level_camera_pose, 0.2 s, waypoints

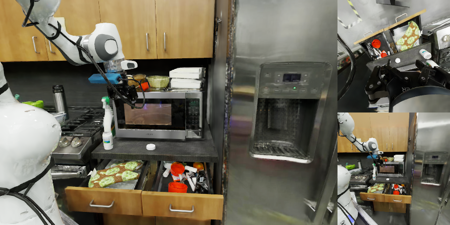R -199 209 819, 10 98 14, -89 2 46, 87. Camera 498, -1 27 96, 100 2 0
R450552455510598514411502546087

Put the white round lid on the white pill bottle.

R456560463509598516408502539087
